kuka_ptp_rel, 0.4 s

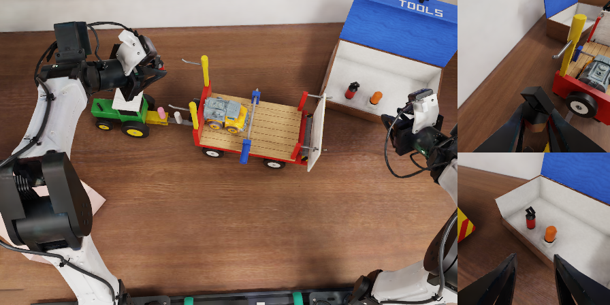R joints -32 97 48 5 -45 -35, 400 -365 119, 81 32 -49, 37 -93 1, 40. L joints 5 116 93 -32 54 54, 493 159 196, 41 -78 -48, -90 -43 -7, 22. Camera 23 28 898, 36 -2 -93, -4 -100 0

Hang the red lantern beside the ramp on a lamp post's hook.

R: PTP_REL {A1 -1.51, A2 3.84, A3 2.16, A4 0.70, A5 -1.72, A6 -1.37}
R: GRIP(39.9)
L: PTP_REL {A1 -1.34, A2 0.34, A3 0.10, A4 1.62, A5 -0.75, A6 -1.73}
L: GRIP(18.0)
